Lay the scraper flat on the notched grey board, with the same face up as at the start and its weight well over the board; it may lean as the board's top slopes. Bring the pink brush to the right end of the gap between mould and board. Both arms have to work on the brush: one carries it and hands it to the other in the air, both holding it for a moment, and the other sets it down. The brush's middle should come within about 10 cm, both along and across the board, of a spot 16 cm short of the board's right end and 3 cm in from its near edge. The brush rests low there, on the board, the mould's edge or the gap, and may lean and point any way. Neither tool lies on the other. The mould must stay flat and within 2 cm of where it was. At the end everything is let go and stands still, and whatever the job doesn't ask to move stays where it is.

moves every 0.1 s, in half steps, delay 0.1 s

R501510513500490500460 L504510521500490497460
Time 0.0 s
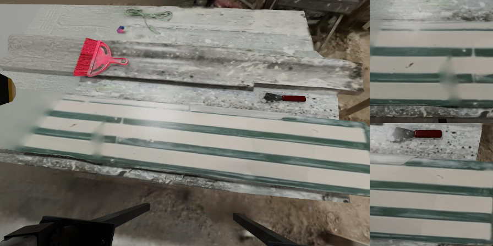C567 R587544272502588548599504488094 L414549290506589545599502483094

R504520524500480497460 L509522541502478493460
R505536545500464494466 L517540573503462489478
R504548557500452494483 L522556590499448484495
R504556565499440493492 L522566601498434480500
R501558568500432492500 L519570606499424479500
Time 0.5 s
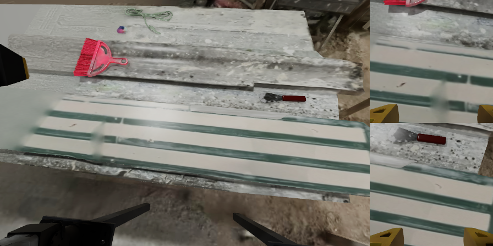C567 R589550279497588547600501504039 L418554304504587549600496499051

R500558572503426492500 L519570606500420477500
R498558571503424492500 L517566608500418477500
R498556571504422493500 L516562609503416477500
R501548574509422492500 L519548618510416479500
R505536581513422490500 L520538622515416481500
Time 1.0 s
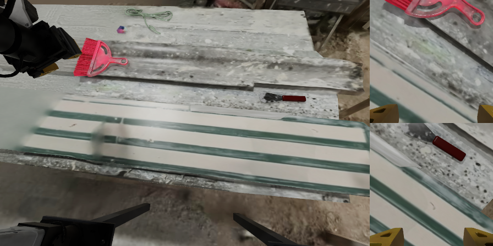C567 R591566292481591537589500546039 L423572326492589545589486544051

R505532584516424490500 L519538623516416479500
R505540581514424492500 L519550623517416481500
R505550578514424492500 L520564619515418481500
R504560576514422492500 L518576602513422482500
R504568576511422492500 L516582592515428483500
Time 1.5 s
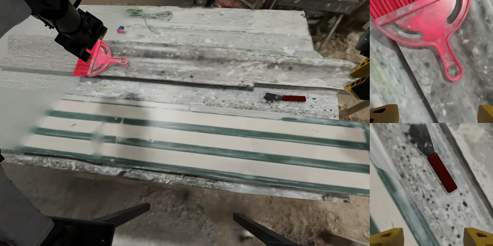C567 R595579307470591528559495580039 L429586350481589542555474579051

R501576568513428493500 L511570567513440488500
R499582562513434493500 L509556550513452490500
R492568547511446495500 L505524528510470496500
R489554538511456497500 L504502516509482497500
R490526524510470499500 L504490510507492502500
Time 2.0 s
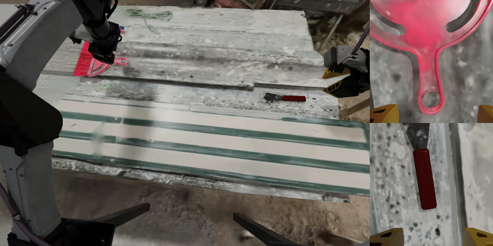C567 R598597318464592516525493597039 L431601360475589538526469591051

R491506517508482500500 L503490509506496503500
R490494515508488500500 L504492507
R490492515506492500500 L506496506
R490494513504494502500 L504500504
R490496513504496502500 L501504501
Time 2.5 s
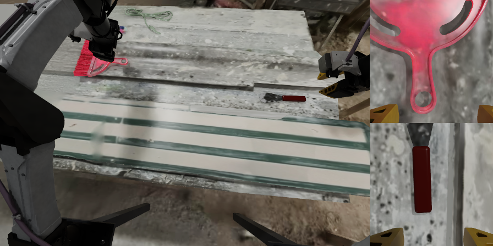C567 R598600319464592515516490598039 L432600361474588540524466591051

R491500508 L499504501
R493500507
R497500506
hold
hold
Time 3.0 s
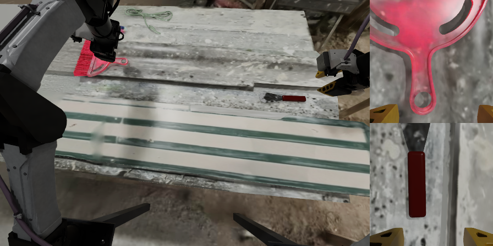C567 R597600320463592516514489598039 L432600362473588539524466591051

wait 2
R483518497496500501500 L490522501496498498500
R466536494490500501500 L482542501489496500500
R449566488484500501500 L474570502486496500500
R442586480480502502500 L470588506486494500500
R462588478482506501500 L470584509489494500500
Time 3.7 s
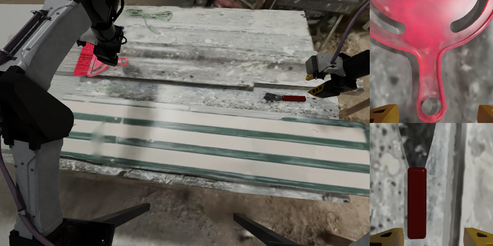C567 R591605321462591513511490599039 L431607362472589535524472593051

R485584478486508500500 L476578512490496498500
R503572480487508498500 L484556515
R508564479487506498500 L490538515
R509546480490506498500 L491530508
R507530482490506498500 L490530501494498497500
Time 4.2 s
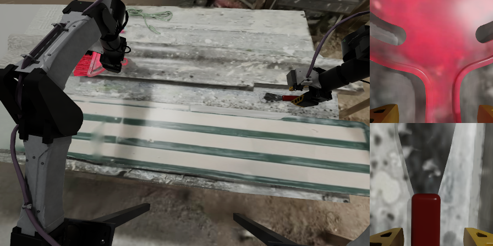C567 R587617320461591510511494599039 L429617364470590531522475594050

R507524482490506498500 L490530498494498497500
R507524482492506497500 L489528497494498497500
R507524482492506497500 L487530493492498497500
R507524482490506498500 L487530493492498497500
R509524480490506498500 L489528494494498497489
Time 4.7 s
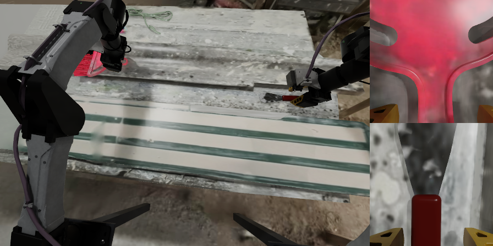C567 R587617320461591510511494599039 L429617365470590532522474594050

R507524482492506497500 L490528493494498497489
R509524483492506497500 L492528491492500497495
R509524480490506498500 L495526489492500497500
R507524482490506498500 L496524490492500497500
R507524482492506497500 L495524489492500497500
R509524483492506497489 L496524490493500498491
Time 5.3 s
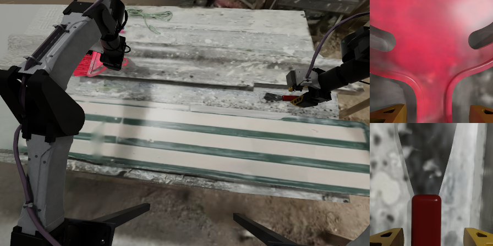C567 R587617320461591510511494599039 L428618365470590533522473594040

R509524480490506498489 L496524490493500498491
R509522480490506498494 L497522489493500498500
R509516486493506498500 L499522490493500498500
R507512490494504497500 L499522490493500498500
R504512490 L499520490493500498500
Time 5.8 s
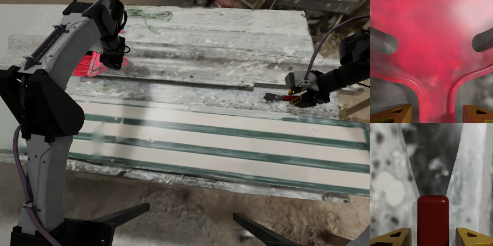C567 R587619319461592509513496599028 L428618365470590532521474594031

R504512490496500498473 L499520490493500498469
R506512492496500498473 L499520493494500497469
R507510493497500497482 L500518494496500498474
R506510492497500497482 L499518493494500500474
R506510492497500497482 L499518490493500498474
R506510492 L499518493
R506510492 L500516494
R506510492 L499516493
R506510492 L497516494
R506510492 L497516494
R506510492 L497516494
R506510492 L497516494
R506510492 L497516494
R506496492502500496490 L497500491
R506482492506500497490 L499484487497500500490
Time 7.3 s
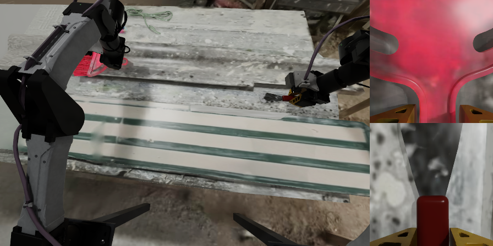C567 R587619319461592509513496599020 L428618365471590532521474594027

R506458492513500496490 L503454477502502496490
R506432492520500495490 L509422469504506493490
R494408508527500496490 L528390454509514486490
R485384531534500495490 L546358456517522481490
R465398559531500498490 L562338460526528475490
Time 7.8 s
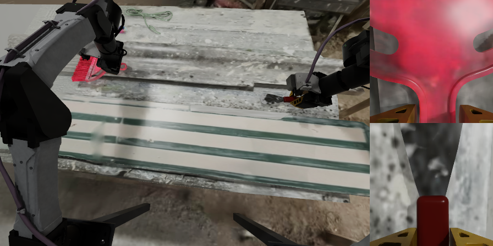C567 R587616318463592514514490599020 L428617357475593526522480595027

R440424574523500500490 L573322469535530472490
R423444590517498500490 L570338475533530474490
R422462595513500502490 L566364476529528478490
R433482583507504502490 L551398487523520486490
R442490572 L535416497519514493490
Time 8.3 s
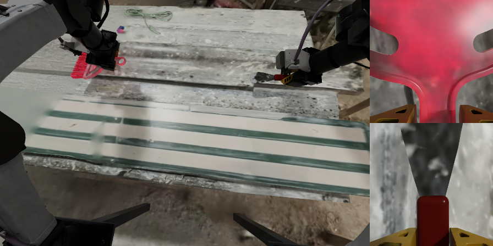C567 R575607332464590525511478597020 L436602349494594535529468590027

R456500558504504502490 L528422503520510498490
R465508550506504500490 L523420506521508499490
R480516531 L521420505520508500490
R488520520 L520418506521508499490
R493510515507500502490 L517422506520506500490
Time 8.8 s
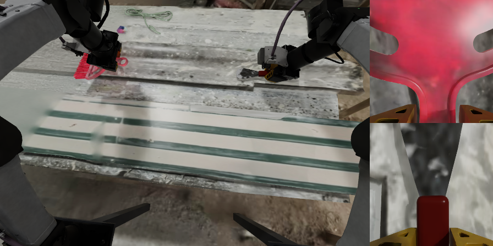C567 R568613341464590524513479597020 L438601349497594535531468589027

R493512504 L508434506517504500490
R492508500 L501458504511500500490
R492500500 L497482506507500502490
R493500498 L496496504
R492500497 L496500501
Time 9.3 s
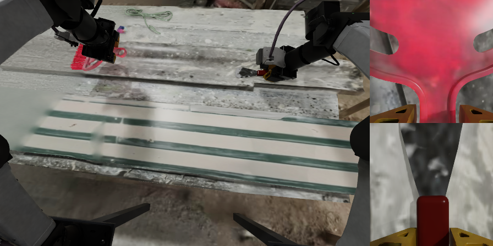C567 R568615343464590527514477596020 L441592349499590543533460585027

R492500497 L496502498
R492500497 L497502500
R493500496
R494500497
R494500497
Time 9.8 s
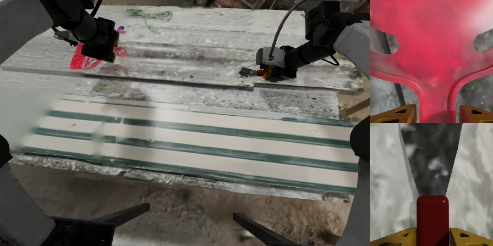C567 R568615343464589527514477596020 L440592350498590543533460585027

R494500497
R494496497497500500514 L516498490502506493490
R494490497497500500510 L534492484506514486490
R500476500500500500531 L556482474509524478490
R507468499499500499523 L576476469511532471490
R517440498499502501512 L586476465511536468490
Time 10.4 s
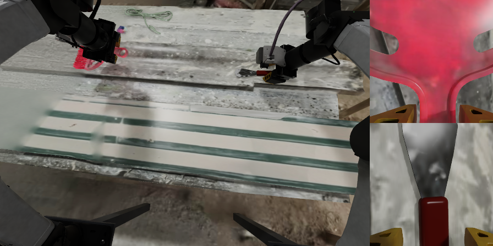C567 R567613342463589526514478597046 L444590348505587548536453581027

R525410503501504504500 L589482462511538465490
R513398499498514518500 L587486461509540466490
R496404487494522531500 L586488459508540465490
R482426473479530542500 L587486461508542465490
R472424465471534547500 L586484459508542465490
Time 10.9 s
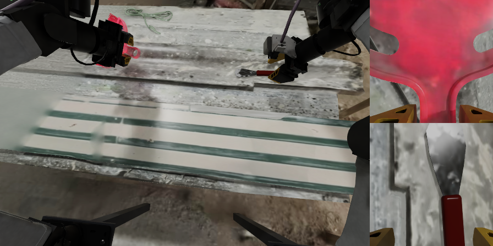C567 R566603336455588516520493598052 L457586343531578555541437566027

R467414468472536549500 L586484459509544463490
R464414474476538550500 L586482457509544463490
R465414467472540552500 L584482455509544463490
R465406461471540553500 L584482455508544465490
R465398467473540553500 L583480454509544466490
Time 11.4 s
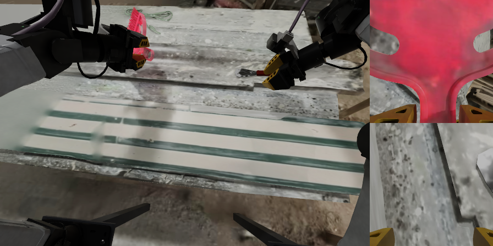C567 R558597326433574503538530588052 L470582339558562553539422549027

R467398465473540553500 L582480452509546466490
R465402464472540555500 L580478451509546466490
R467402463469540555500 L579478449508546465490
R465402461466538554500 L579480447508546465490
R467402460465538556500 L578486445505546465490
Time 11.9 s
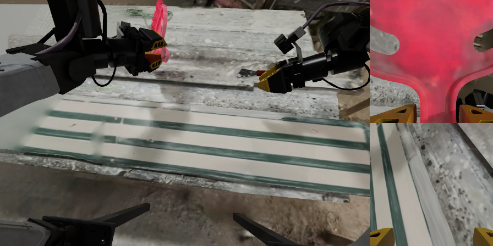C567 R550589317415552506542561567052 L484577334579541545532409528027

R464402457462538556500 L578494445502546468490
R463402450458536557500 L576504446498546469490
R459402445449534560500 L576518449495548472490
R452406441439530561500 L576530449491548476490
R447418442425528563521 L575532448492548477490
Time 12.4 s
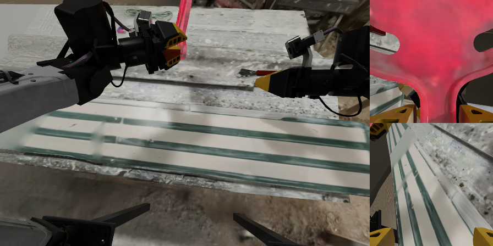C567 R543579310406524524534579552052 L499568328595515529514401505027

R445430448417528566521 L575526448492546477490
R444440459415528567510 L570524452492544480490
R443442469415532567500 L567526458492542483490
R451446483418532562500 L556522469490536487490
R462450498427532556500 L547512477493530490490
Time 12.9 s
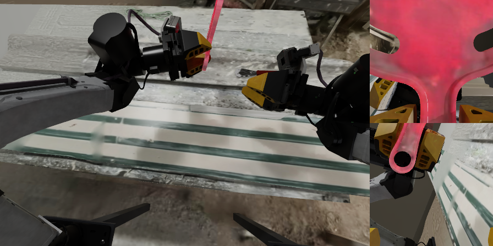C567 R532572301405502530511596527072 L512567320600497507497400496027

R483456517442530544500 L530510488492522494490
R497460525464528532500 L520512495493516498490
R505458523483522519500 L513518499491512503490
R510460519497516511500 L511520500494510503490
R510460516506512506500 L513518502496510501490
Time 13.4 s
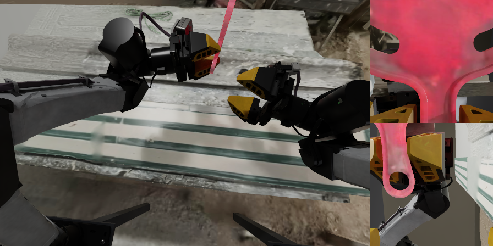C567 R527571300409495541491599493072 L516566317600492500492400498027

R510462513510510504500 L511520503496510501490
R508462511511510503500 L508518500496508501490
R507462510511508503500 L506512497497506503490
R507468507510508502500
R504476507508504500500 L501496499
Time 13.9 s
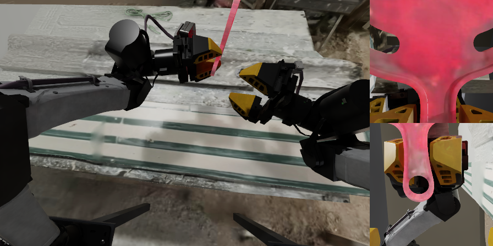C567 R528569301411493544489599493072 L517569318600493496493400501027

R503484506506502500500
R501490504
R501490504
R501490504
R501492504
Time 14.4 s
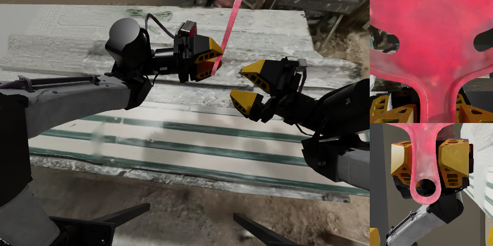C567 R528567301411492546489599495072 L517568317600493495493400501027

R500494503
hold
hold
hold
hold
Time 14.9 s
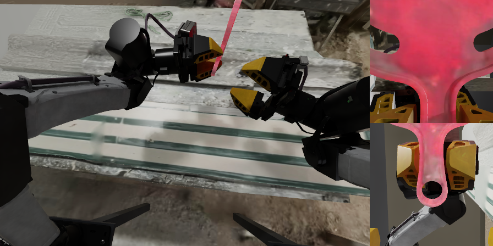C567 R528566302411492545489599496072 L517568317600493495493400500027

R481498510
R461494520
R440494530
R433504537
R444520537494504500500
R454526533494506500500
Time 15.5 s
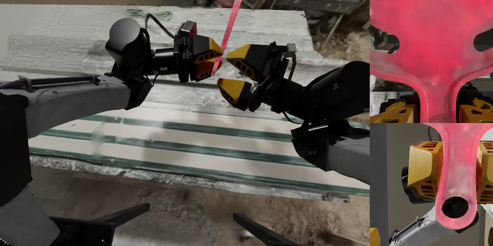C567 R519562305410490543488599499072 L517568317600493495493400500027

R473526523494506500500
R485526517493504498500
R494528511493502498500
R494526508493502498500
R493526507493500498500
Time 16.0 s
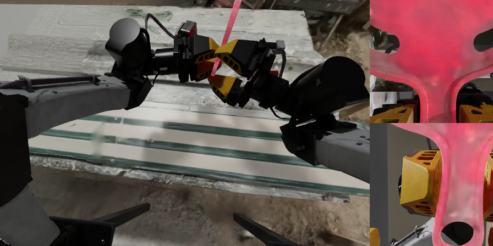C567 R515562308411489545488599500072 L517568317600493495493400500027

R493526507493500498500
R493522504494500500460
R494514503496500498460
R497506500499500499460
R500500500500500500467
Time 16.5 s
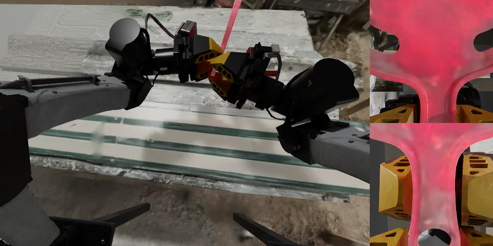C567 R514565309411492546489599496031 L517568317600493495493400500027

R499498499501500501472
R500498500501500501472
R500498500501500501472
hold
hold
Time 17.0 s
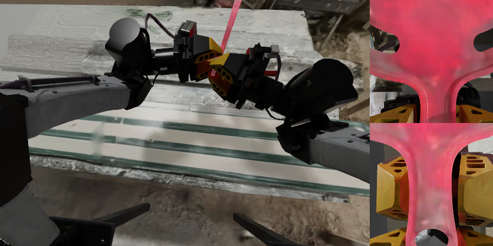C567 R514565309411492546489599496029 L517568317600493495493400500027

hold
hold
L500500500499500499524
L500500500499500499524
L500500500497500500519
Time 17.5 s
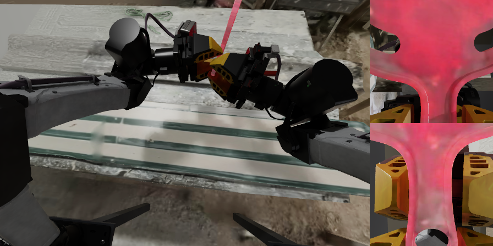C567 R514565309412491546488599497029 L517568317600493495493400499039

hold
hold
hold
R516504493 L477500508500496500500
R529504489 L453496517500494500500
R561516486497498489490 L424484531500486500500
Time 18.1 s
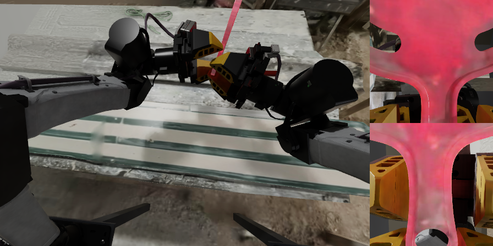C567 R514565309412491546488599497029 L517568318600493495493400500049

R589524484496498479490 L399470545500478500500
R616528486499498462490 L399452542503476500500
R625524486507492449490 L410446536503478500500
R620514490517486440490 L432458524503484500500
R616492502534480434490 L447472517503486500500
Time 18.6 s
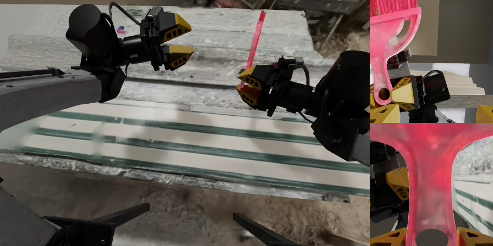C567 R535578309414521547507595470029 L500562327599493509493400500049

R611480512545474432490 L467488509500490500500
R611486521547472427490 L480494502
R615510531540474426490 L487496498
R621536531529480423490 L487496498
R625546530520482423490 L487496498
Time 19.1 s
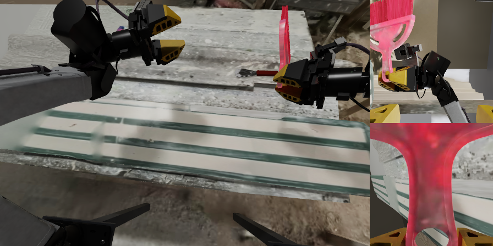C567 R556579310425554538547584473029 L496560329599493512493400499049

R628546527512484422490 L489496500
R632546525506486422490 L491496503
R635548523502488424490 L496498501
R638552520497490425490
R640554516493492426490
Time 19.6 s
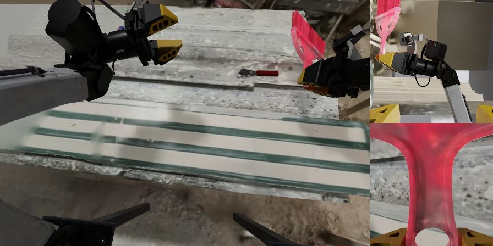C567 R578588315456583535582553479029 L495560328599493513493400499049

R636560511490494432490
R631566507489496436490
R613574505490496446490
R598580504492496455490
R568582496492498469490
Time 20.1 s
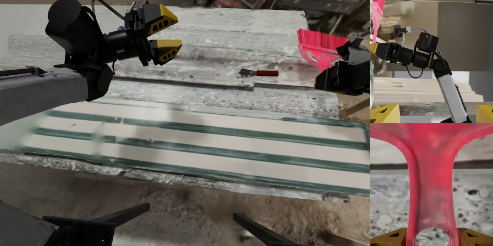C567 R599601319492595531597515480029 L495560328599493514493400499049

R546592481488498481490
R525590474486500491490
R515582475489500497490
R510562476492500500490
R508550479491500503490
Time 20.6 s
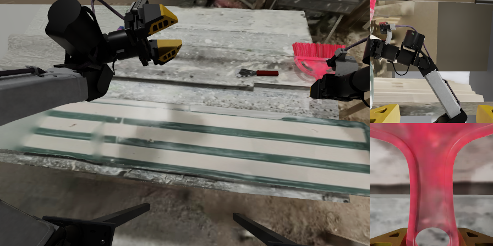C567 R604614321503595530598503481029 L495560328599493514493400499049

R506538477493500504490
R506530480494502503490
R506524480494502503490
R506520480494502503490
R506520480494502503490
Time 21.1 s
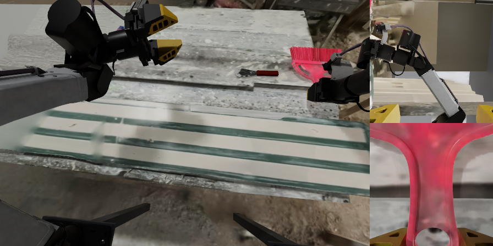C567 R605617320503595530598503482029 L495560328599493514493400499049

R506520480494502503490
R505516485494502503490
R505516485494502503490
R505516485
R505516485
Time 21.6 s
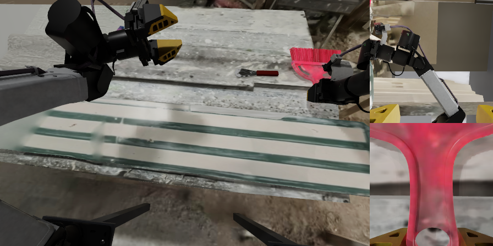C567 R605618320502596530598504482029 L495560328599493514493400499049

R505516485494502500490
R505516485494502500490
R505516485493502501524
R505514485493502501524
R505514487494502500520
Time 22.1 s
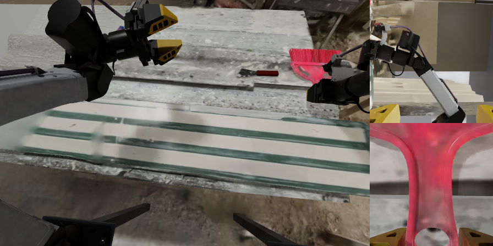C567 R605618319502596529598504481042 L495560328599493514493400499049

R499506496
R497506497
R497506497
R497492497
R497478497
R499448501
R498420507
R502388523509500497500
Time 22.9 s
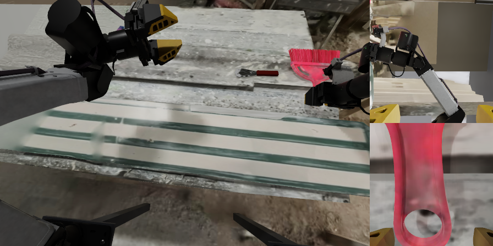C567 R605619315500598522598504480052 L495560328599493514493400499049

R506358541517500495500
R506354544520498495500
R505360540523498495500
R502376534523498495500
R501390530520500495500
